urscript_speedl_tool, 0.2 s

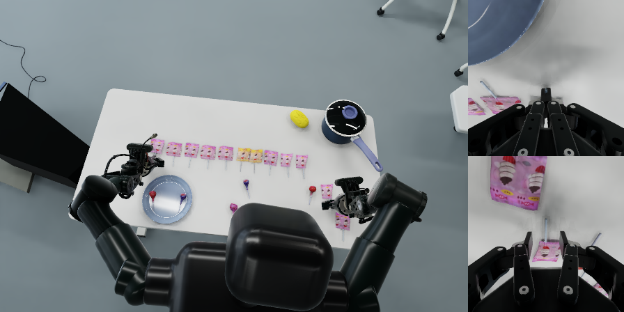R 394 1241 315, -3 96 29, -99 0 -12, 41. L -317 1250 502, 6 84 55, -99 0 12, 3. Camera 1268, 1 92 38, 100 -1 0

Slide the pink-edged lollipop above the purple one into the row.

speedl(in_tool([0.000, 0.000, 0.020, 0.00, 0.00, 0.00]), a=5) # right
rq_move(139) # right
speedl(in_tool([-0.005, 0.000, -0.001, 0.00, 0.00, 0.00]), a=5) # left
rq_move(255) # left
